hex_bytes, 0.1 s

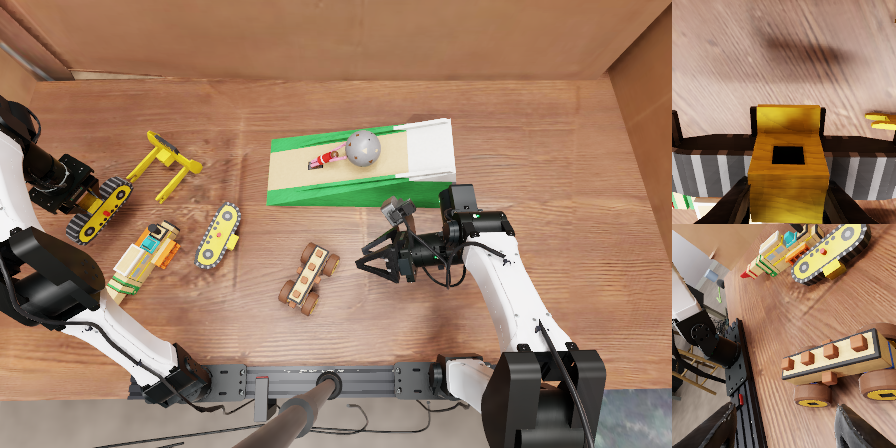R 52 667 165, -92 38 -2, 27 69 67, 43. L -495 699 287, 1 100 -3, 49 2 87, 32. Camera 850, 0 95 33, 100 0 0

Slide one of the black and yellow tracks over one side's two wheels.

8008008008008008007E67BC8597FD8067F68D0FFF
